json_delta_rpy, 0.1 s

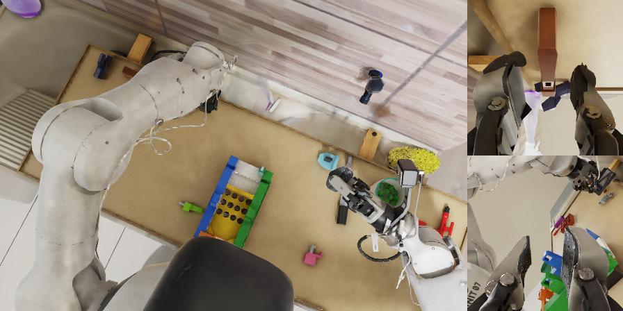R 397 -131 208, 24 96 15, 53 0 -85, 27. L 474 331 61, 1 52 -85, -100 2 0, 36. Camera 189 1 1060, 19 8 -98, 40 -91 0

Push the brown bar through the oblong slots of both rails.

{"right": {"grip": 0.23}, "left": {"position": {"x": 0.1, "y": 0.8, "z": -1.8}, "grip": 0.31}}
